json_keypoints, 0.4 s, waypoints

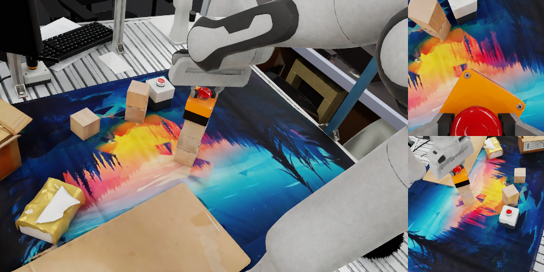R 446 -65 251, 0 0 -100, -32 -95 0, 39. Camera -73 446 789, 50 -54 -68, -55 -80 23
{"arm": {"points": [445.6, -64.6, 370.9, 455.3, -36.4, 250.9, 436.3, -92.6, 250.9]}}

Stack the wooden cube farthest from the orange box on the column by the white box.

{"arm": {"points": [451.4, -61.9, 415.1, 465.5, -15.3, 295.0, 435.4, -108.5, 295.2]}}
